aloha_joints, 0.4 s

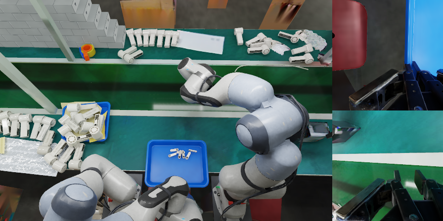R joints -8 8 33 -124 -36 103 50, 459 -219 203, -11 -60 -79, 9 79 -61, 29. L joints -33 -29 -83 -164 -4 141 -19, 11 -2 80, 52 14 -85, 85 1 52, 7. Camera -134 43 1208, 46 2 -89, 3 -100 -1
[-0.576, -0.502, -1.452, -2.862, -0.068, 2.456, -0.331, 0.08, -0.134, 0.146, 0.575, -2.156, -0.625, 1.798, 0.870, 0.32]

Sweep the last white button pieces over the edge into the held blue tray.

[-0.329, -0.507, -1.472, -2.867, 0.045, 2.589, -0.227, 0.00, -0.134, 0.146, 0.575, -2.156, -0.625, 1.798, 0.870, 0.33]
